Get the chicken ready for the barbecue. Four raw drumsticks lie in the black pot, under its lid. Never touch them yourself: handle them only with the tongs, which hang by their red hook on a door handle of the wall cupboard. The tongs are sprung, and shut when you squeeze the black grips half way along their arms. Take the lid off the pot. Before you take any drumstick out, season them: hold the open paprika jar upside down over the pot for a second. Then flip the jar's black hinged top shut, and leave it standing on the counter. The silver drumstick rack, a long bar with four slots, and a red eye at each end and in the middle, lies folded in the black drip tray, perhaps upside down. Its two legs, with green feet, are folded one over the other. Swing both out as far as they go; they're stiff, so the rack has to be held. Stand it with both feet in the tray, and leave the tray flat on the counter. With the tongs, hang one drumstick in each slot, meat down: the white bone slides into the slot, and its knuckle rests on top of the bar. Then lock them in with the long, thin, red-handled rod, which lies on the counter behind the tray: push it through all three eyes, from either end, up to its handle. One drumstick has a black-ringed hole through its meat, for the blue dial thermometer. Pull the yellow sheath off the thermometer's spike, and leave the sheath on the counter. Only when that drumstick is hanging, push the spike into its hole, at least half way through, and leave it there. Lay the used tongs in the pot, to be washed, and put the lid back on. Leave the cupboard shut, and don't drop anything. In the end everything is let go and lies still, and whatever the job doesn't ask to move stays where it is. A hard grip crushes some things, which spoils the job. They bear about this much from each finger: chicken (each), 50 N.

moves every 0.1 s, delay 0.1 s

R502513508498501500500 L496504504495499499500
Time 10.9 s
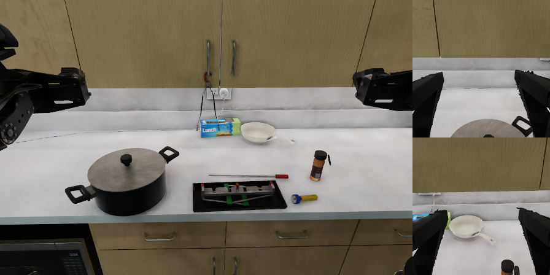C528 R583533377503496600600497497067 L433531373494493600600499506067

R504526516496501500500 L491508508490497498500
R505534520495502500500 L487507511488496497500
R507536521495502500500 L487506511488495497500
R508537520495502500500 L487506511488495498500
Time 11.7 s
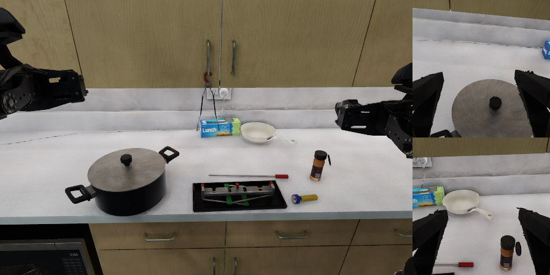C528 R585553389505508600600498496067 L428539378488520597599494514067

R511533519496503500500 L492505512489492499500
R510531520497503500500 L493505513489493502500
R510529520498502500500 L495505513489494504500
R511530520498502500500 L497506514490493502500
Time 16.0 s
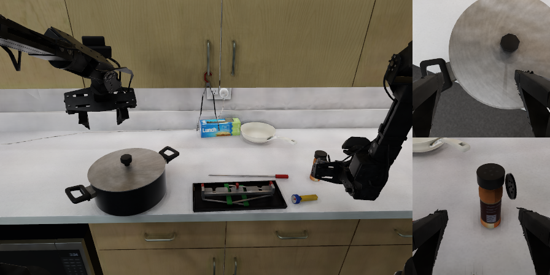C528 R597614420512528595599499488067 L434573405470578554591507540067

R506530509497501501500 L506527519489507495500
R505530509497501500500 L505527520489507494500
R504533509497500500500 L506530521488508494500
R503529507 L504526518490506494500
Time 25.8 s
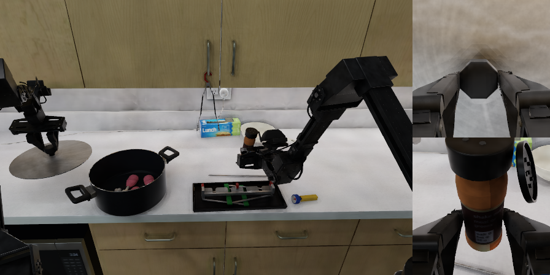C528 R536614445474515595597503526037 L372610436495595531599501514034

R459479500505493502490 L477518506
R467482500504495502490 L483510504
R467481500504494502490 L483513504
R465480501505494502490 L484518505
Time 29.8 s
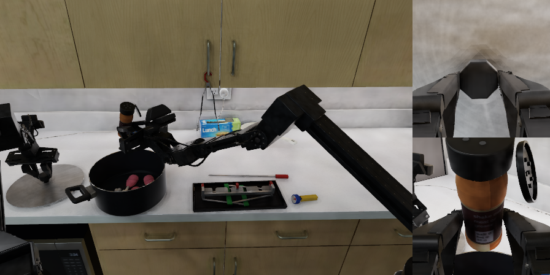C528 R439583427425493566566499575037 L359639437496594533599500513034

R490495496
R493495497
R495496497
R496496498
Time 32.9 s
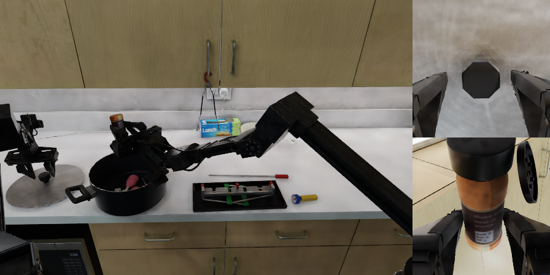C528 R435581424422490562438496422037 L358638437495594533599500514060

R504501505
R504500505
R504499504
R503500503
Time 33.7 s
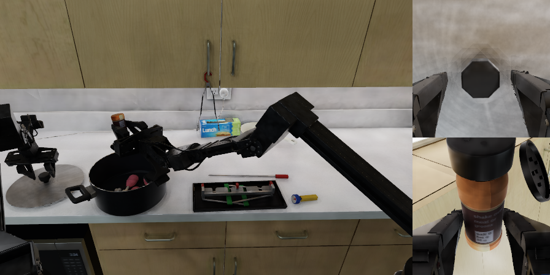C528 R436581425422489562438498422037 L358639437496595532599500514060

hold
hold
hold
hold
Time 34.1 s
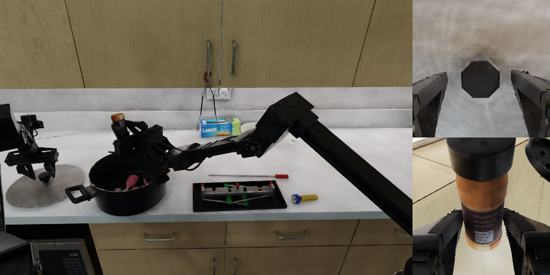C528 R436581425422489562438498422037 L358639437496595532599500514060

hold
hold
hold
hold
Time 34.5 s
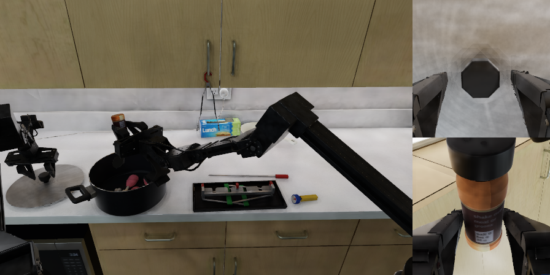C528 R436581425422489562438498422037 L358639437496595532599500514060

R499498500
hold
R499498500
hold
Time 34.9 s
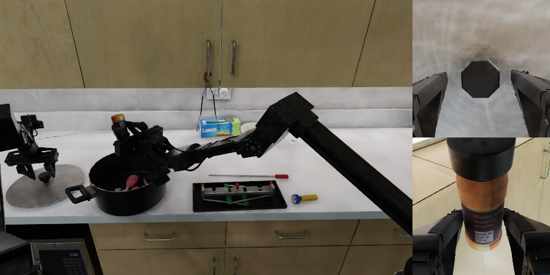C528 R436582425422489562438498422037 L358639437496595532599500514060

R499498500 L499498501
R499498500 L499499500
R500498501
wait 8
R500500500488499510490 L501485496501501501500
R501500501477497521490 L504471491502502501500
R500500500472496525490 L504462489502502501500
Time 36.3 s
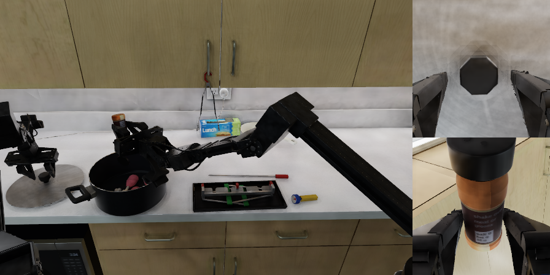C528 R436581425423489563439486422037 L359637436496595532599500513060

R500499499469496527490 L511461491504506500500
R499499499467496530490 L518465491505511500500
R499499498471497526490 L518472493505510500500
R499498498473497524490 L522474496505508500500
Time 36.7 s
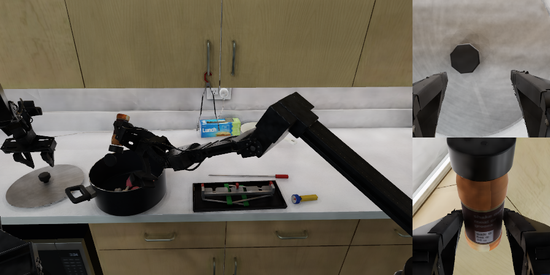C528 R436582426423489563455439435037 L363623434498593538600501503060

R497498496472496525490 L528474497505508499500
R497497496470496527490 L533472499505509499500
R497496496481497517490 L523482499503506499500
R497495495481497517490 L523484500503504498500
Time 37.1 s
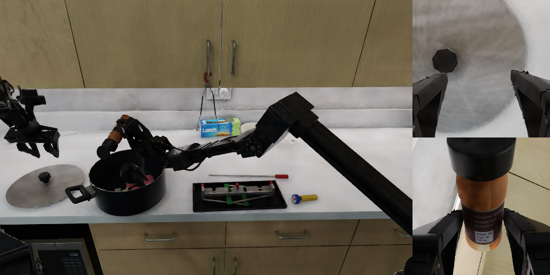C528 R437583427424490564479411461037 L372613434502590543600501493060

R497494495476496522490 L527483500502504497500
R497493495471496527490 L532477501503504497500
R497493495481497518490 L525484501502504498500
R497493495481497518490 L527486502501504498500
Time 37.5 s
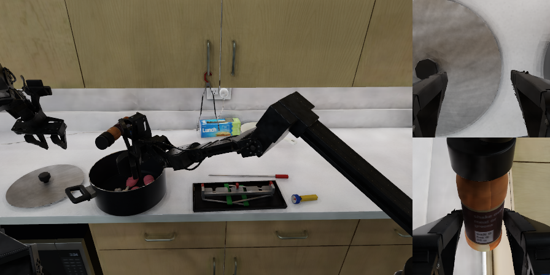C528 R437583427424490565503401488037 L380606435506588547599499489060

R497494495475497522490 L530486502501503497500
R497494495471496526490 L535481503501503496500
R497494495480497518490 L526488502500502497500
R497495495480497518490 L528489502500502497496
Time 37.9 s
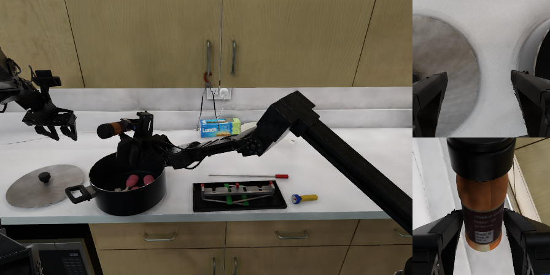C528 R437583427425491565527405518037 L389599437510587549599497485060

R498494495475497522490 L530488501500502496500
R498495495471496526490 L536484502500502495500
R498493496481497518490 L527490501500501496500
R498495496481497518490 L529491501499502497491
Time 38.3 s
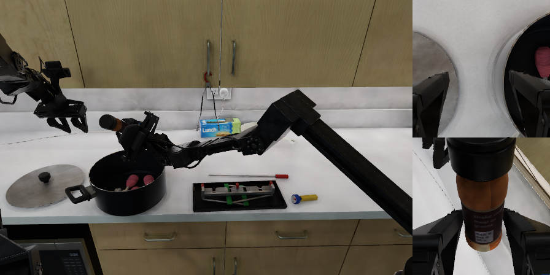C528 R436583426425492565547424545037 L399594439515586550598493482056

R498494496476497522490 L531490501499502496491
R499494497471496527490 L537487502499502496495
R499494497480497518490 L528491502500502497500
R500493498481498518490 L529491502500502497492
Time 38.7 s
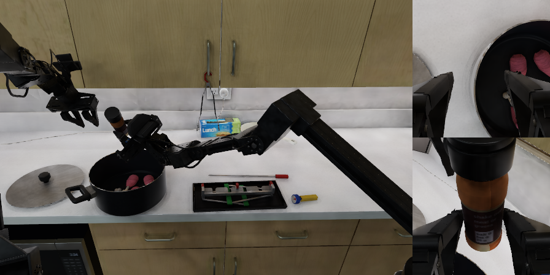C528 R436583426424492565560455565037 L410589440519585549597490480048

R501493499476498522490 L532491501499502497492
R501493499471497526490 L537488501499502496495
R501494500481498518490 L529492501499502498500
R514500501490498506490 L529491501500502498491
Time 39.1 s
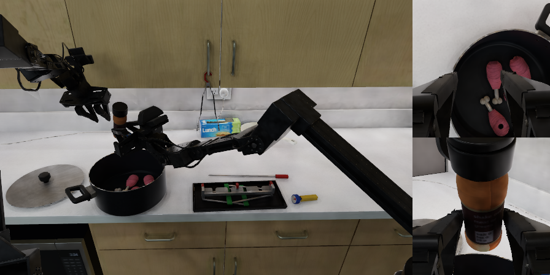C528 R435583425424493564565492576037 L421585441523584549597486478040

R527506503495498499490 L531490501500503498492
R537510505496497496490 L537487501500503497500
R529505506497499497490 L529491502500503498500
R528506503497498497490 L530491501501503498491
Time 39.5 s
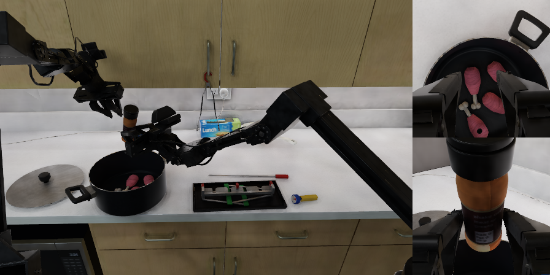C528 R443587426422498563563498578037 L431581442527584548595483475033

R530509498496497497490 L532491500501503498491
R534511497496497496490 L538489499501503498495
R527507500497499497490 L529494499500503498500
R528506500497499498490 L531496498500503499492
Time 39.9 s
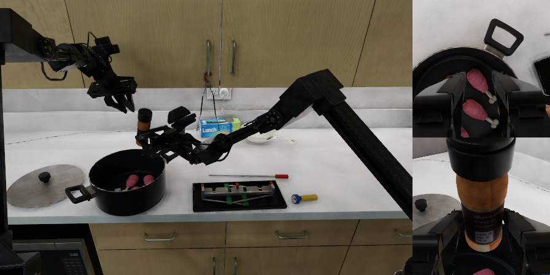C528 R451590427420503560560497580037 L441578442530583548594482472024

R531509497496498497490 L532495498500503499492
R535512496495498496490 L538493497501504499495
R528508498496499497490 L530495498501504499500
R529509498496499497490 L530496497502504499493
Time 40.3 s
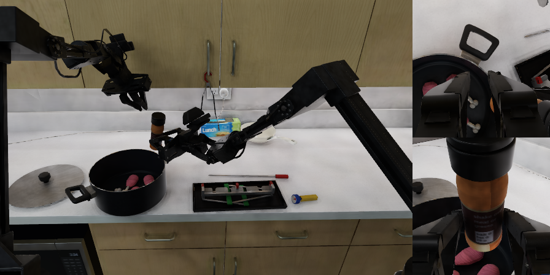C528 R463594427419510558558497581037 L454576441534582546593481467016

R531510494496499497490 L532497495502504499493
R535512493495498497490 L539497493502505499500
R527509496496499498490 L531500493501504499500
R529510496496500497490 L531503492501505500491
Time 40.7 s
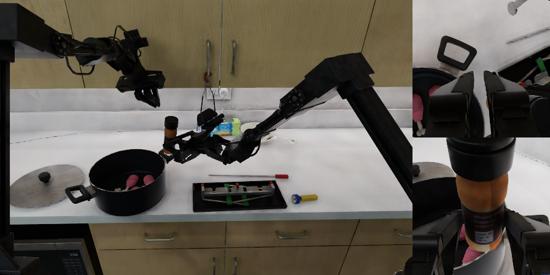C528 R473598427419515557557497582037 L465573441537580547590481462009

R532512493496500497490 L531504491501505500491
R535514491495499496490 L538503489502506500500
R527510494496500498490 L530504490501505500500
R529511494496500498490 L529506489502505501500
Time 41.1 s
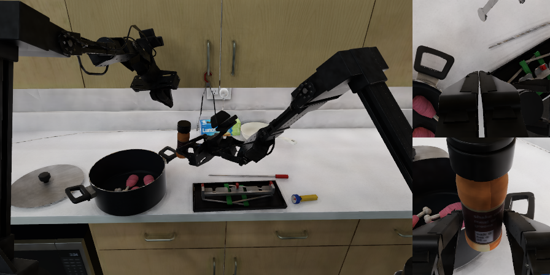C528 R483601426419521555556497583037 L477572438540578547588482456000

R532514490495500497490 L531507487503506501500
R536516489495500496490 L536507485504507501500
R528511493496500497490 L528508488502506501500
R528512492496500498490 L527509486503507502500
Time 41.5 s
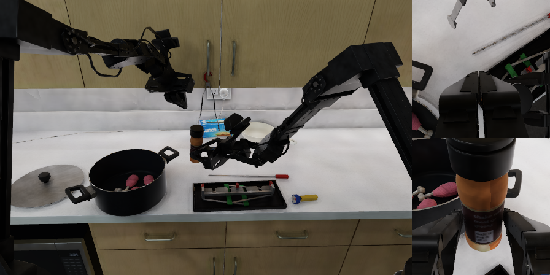C528 R492605425420525554555496583037 L486572435542577548585484450000

R531515488495500497490 L528510484505508502500
R535518486494500496490 L534510481507509503500
R527513490495501498490 L527510484504507502500
R515507494497501499490 L524512484504507502500
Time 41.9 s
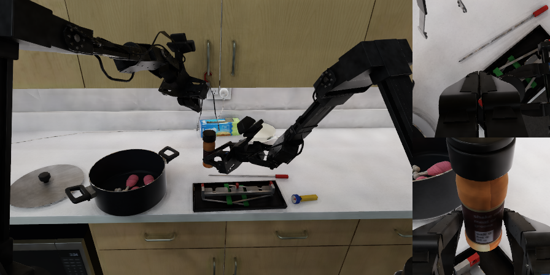C528 R503609424421531553555496583037 L498573430546574549580490441000

R504504493 L520514484505507503500
R499504492 L520514484505507503500
R500505493 L521513484504507503500
R500504493 L513512489502504502500
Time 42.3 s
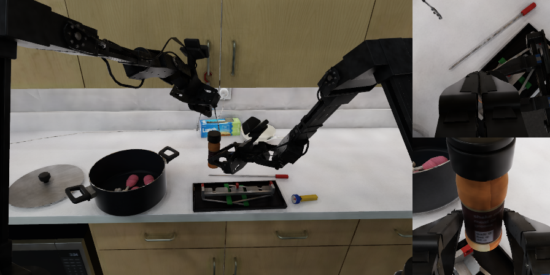C528 R506609424422531554556496583037 L505575426548572551575497434000

R500504495 L505514493
R499502497 L502517496500501501500
R499500498 L501518497
L501519496
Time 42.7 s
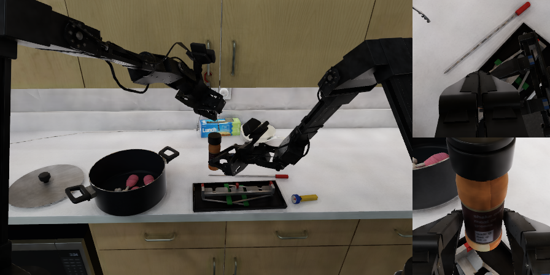C528 R506610422422532553556497583037 L508577424549571551573499432000

R498500499 L501521496499501502500
L502522496
L502524495
L503524495498501502500
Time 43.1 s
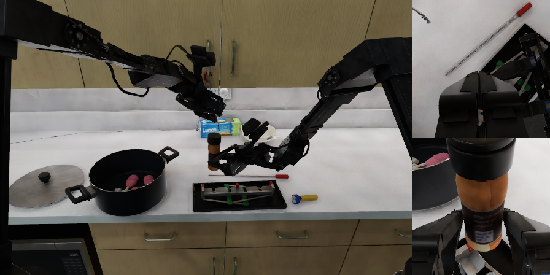C528 R506610422422532553555498583037 L508578424549570553573501431000

L501522496497501502500
L501520496497501502500
L500519496497501501500
L500519496497501502500
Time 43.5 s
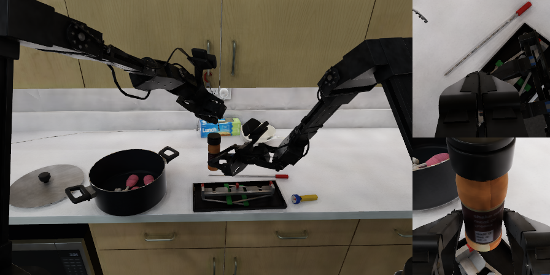C528 R506610422422532553555498583037 L509579424549569553572501431000

L499519497497500502500
L499518497497500502500
L500513497
L500507498
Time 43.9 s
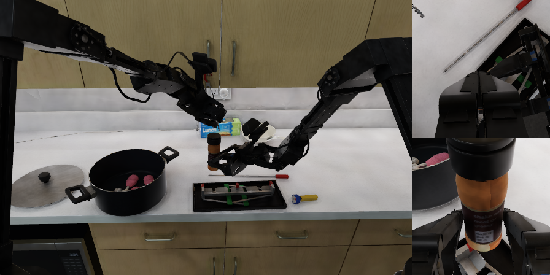C528 R506610422422532553555498583037 L509582423549571552572501431000

L501503499
L500502499
hold
hold
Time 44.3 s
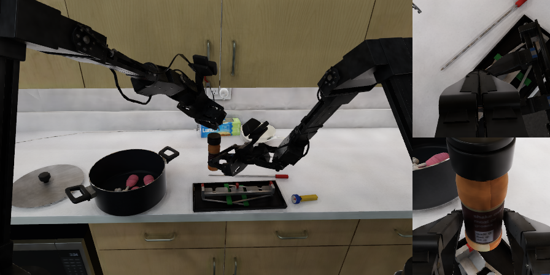C528 R506610422422532553555498583037 L509584423548571551572501431000

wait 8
L500503501
L499506501
L500506500
L500506501
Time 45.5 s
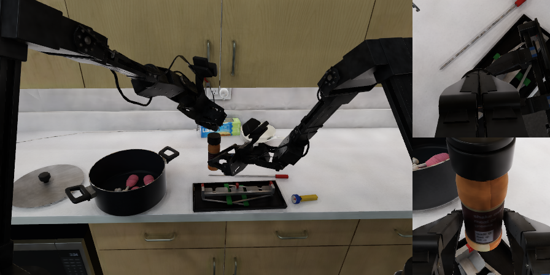C528 R506610422422532553555498583037 L509585423548571551572500431000

L500507501
L499506501
L499507501
L499507501
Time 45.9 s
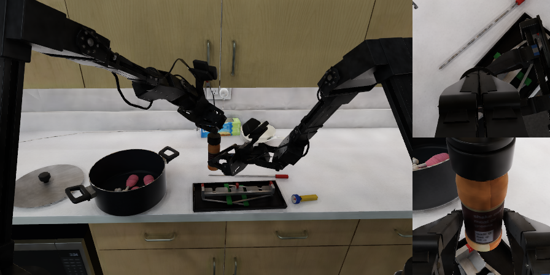C528 R506610422422532553555498583037 L509587423549571551572500431000

L498508500
L500500500500500500500
L500500500
hold
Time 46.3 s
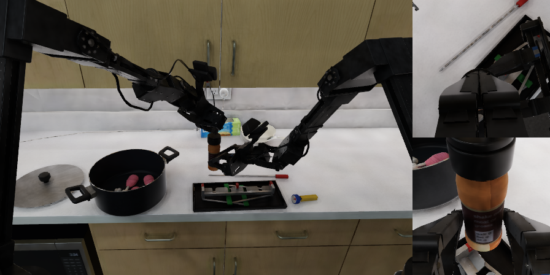C528 R506610422422533553556498583037 L509587423549570551572500431000

hold
L499495498501499500500
L500489496502498499500
R514502506500504501490 L501487494502498499500
R528506511499509500490 L501485494503498499500
R541509515498512500490 L501483495503498499500
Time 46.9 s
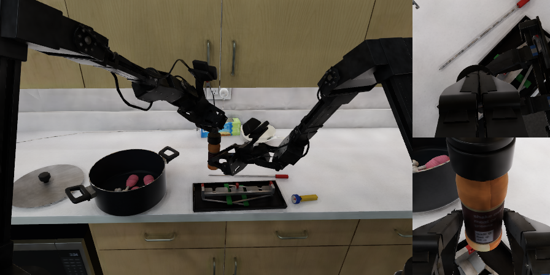C528 R506610422422532553556498583037 L509586422548570553574500432000

R535511510498509499490 L500484498503499499500
R535512509498509499490 L500487496504498498500
R536514508498510499490 L500490494505497498500
R541516509497512499490 L501490492505496497500
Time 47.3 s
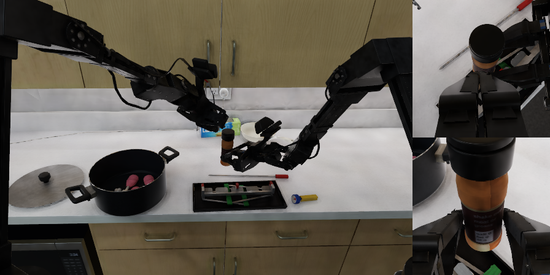C528 R517610429429530563566498575037 L509584420547569556576501435000

R534515507497509499490 L502491494504497498500
R534517506497509499490 L501492494504497498500
R537520505497510499490 L500493493505496498500
R542522506496512499490 L500493491506496497500
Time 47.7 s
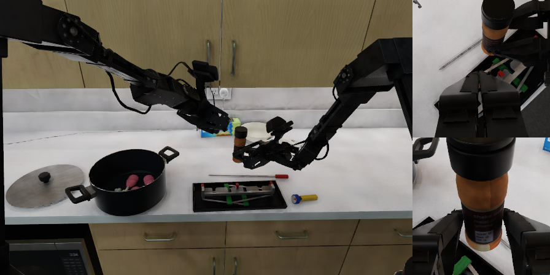C528 R528611434436529571574498567037 L510584418546566560578502438000

R534520503496509499490 L501493494505497497500
R534521502496509499490 L500494493504497498500
R537521503496510499490 L499495492504496498500
R542523504496512499490 L499495491505495497500
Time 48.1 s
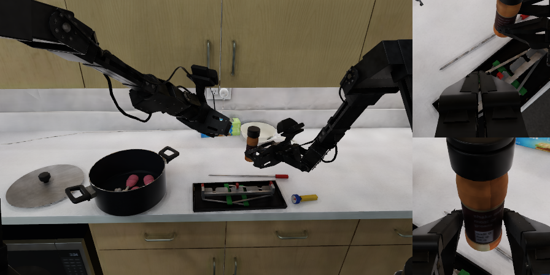C528 R538612437443529577580498560037 L510584415545563564581503441000

R533520502496509499490 L500494493504496498500
R535520501496509499490 L499495493504497498500
R537520502496510499490 L498496492505496497500
R543522503496512499490 L499496490506496497500
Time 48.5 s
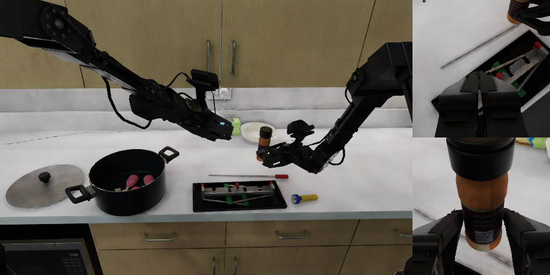C528 R550614441454530583587499549037 L510584412542559569584503446000

R534519502497509499490 L500495493505498499500
R534519502497509499490 L500496492505498499500
R537518503497510499490 L498496491505497498500
R542518505497512499490 L499496489505496498500
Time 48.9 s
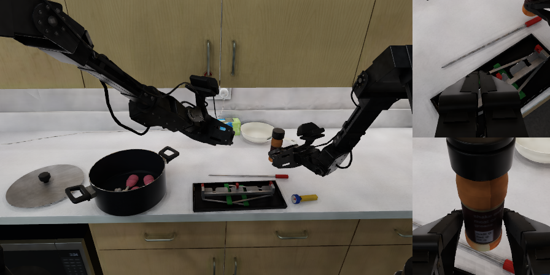C528 R561617444463530588592499539037 L509585409540555574586504450000

R534517502497509499490 L499496492504497498500
R534517502497509499490 L499497491504497498500
R537518502497510499490 L498497490504497498500
R542520503497511499490 L497498488505496498500
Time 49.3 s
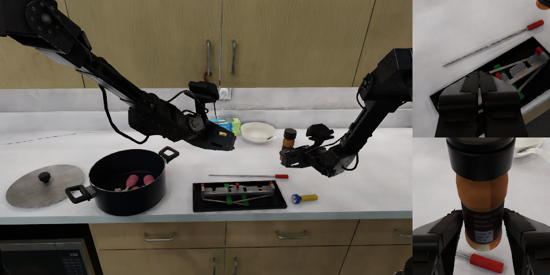C528 R573619446474530592596499528037 L509585405538551577589505454000

R535518500497509499490 L498497491504497498500
R534517500497509499490 L498498491504497498500
R537518500497510499490 L497497490504496498500
R542520501497511499490 L497499487505496498500
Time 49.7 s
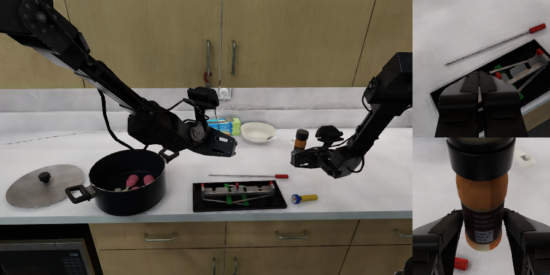C528 R583621448483530594598499518037 L508585402535547581590505457000

R534517499498509500490 L499498490504497498500
R535517498497509500490 L498499490503497498500
R537518499497510500490 L496499489504496498500
R543519499497511500490 L496499486505496498500
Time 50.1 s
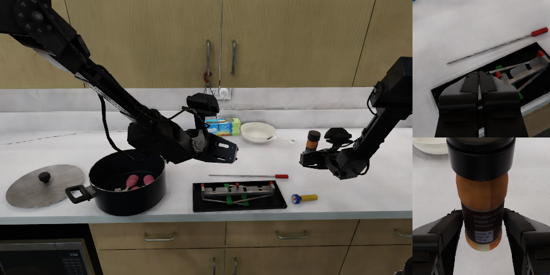C528 R596623451495530595600499505037 L508586398532543584593505462000

R533517497497508500490 L498499490504498498500
R535519497497509500490 L497499488504497498500
R533520498498509500490 L495500487504496498500
R533520498498509500490 L497500485504497498500
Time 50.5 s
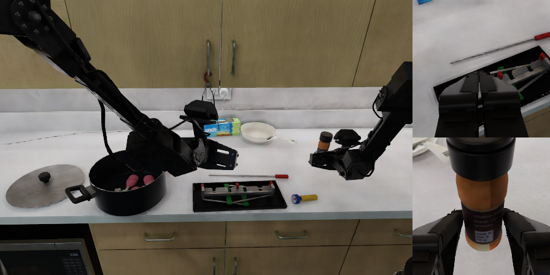C528 R606625452504530595600499496037 L507586394530539587594504466000

R525517496497507500490 L498500490503498499500
R518521495497504500490 L495501488503497498500
R510525496497502500490 L494501485504496498500
R509527495497502499490 L495501484505497498500
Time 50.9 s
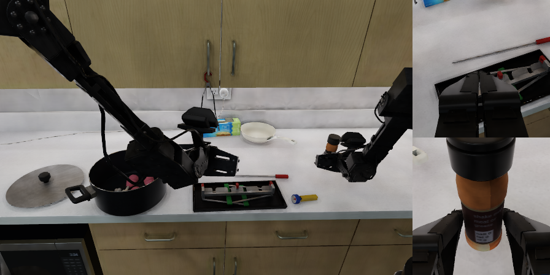C528 R614628453512530595599499487037 L506586389526534590596503471000

R507520495 L497502489503498499500
R505519495 L497503491502499500500
R504518496 L496504492502498500500
R504519495 L497504491
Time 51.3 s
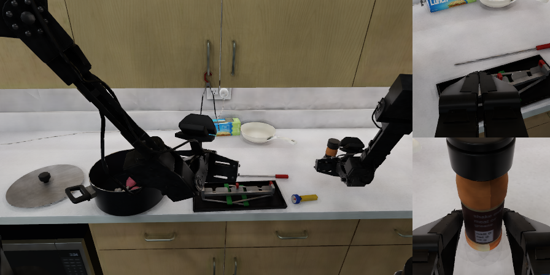C528 R615632453513530594599499486037 L505585386524529593597502474000

R503519495 L497504491502499500500
R503519495 L497505491502499500500
R503519495 L497505491502498500500
R503515495 L498505493
